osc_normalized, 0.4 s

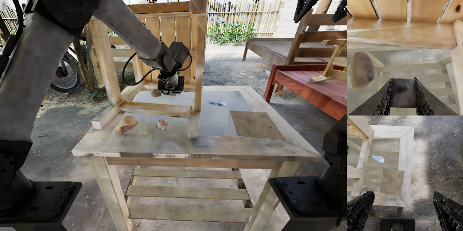R 273 -355 309, 45 1 -89, -1 -100 -1, 94. L 474 4 36, 72 -6 -69, -11 -99 -3, 33. Camera -172 2 304, 85 0 -52, -1 -100 -1

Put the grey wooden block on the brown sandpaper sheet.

[0.000, 0.000, 0.000, 0.000, 0.000, 0.000, -1.00, -0.005, 0.000, 0.004, 0.008, 0.005, -0.005, 0.38]
